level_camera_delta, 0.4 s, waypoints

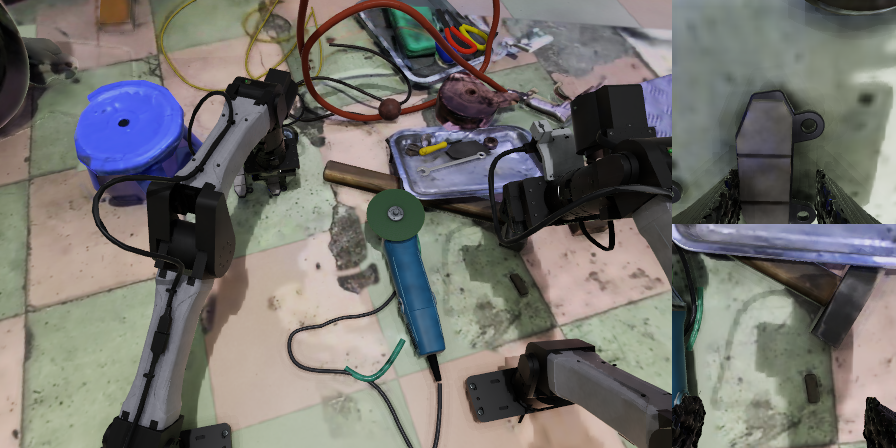R 284 564 322, -7 93 36, 98 1 17, 79. L -127 757 503, -2 100 6, 98 1 17, 38. Camera 772, 0 88 47, 100 1 0

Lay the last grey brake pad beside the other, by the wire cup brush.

R500500500500500500501 L498498508504499501482
